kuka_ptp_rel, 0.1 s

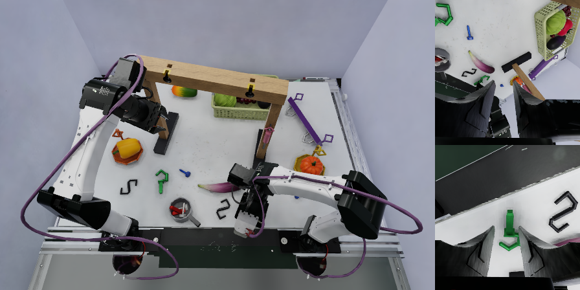R joints 59 83 49 -60 -22 -99, 84 -106 42, -34 13 -93, 38 93 -1, 39. L joints -17 85 107 -85 2 -81, 282 178 302, 42 -17 -89, 80 -40 45, 30. Camera -172 21 944, 51 -1 -86, 0 -100 1

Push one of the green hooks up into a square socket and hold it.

R: PTP_REL {A1 0.30, A2 0.19, A3 -0.50, A4 0.77, A5 -0.01, A6 0.31}
R: GRIP(38.2)
L: GRIP(28.7)
